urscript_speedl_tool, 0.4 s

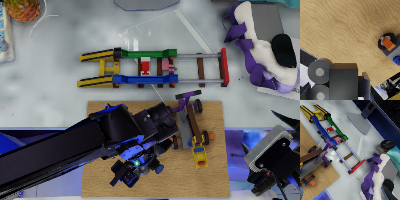R 210 570 169, -43 40 81, 60 -54 59, 77. L 2 726 143, 19 98 -2, 68 -11 73, 59. Camera 855, 1 93 37, 100 -1 0

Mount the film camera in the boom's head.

speedl(in_tool([0.000, 0.000, 0.000, 0.00, 0.00, 0.00]), a=5) # right
rq_move(29) # right
speedl(in_tool([0.025, 0.002, -0.056, -0.03, -0.37, -0.52]), a=5) # left
rq_move(202) # left
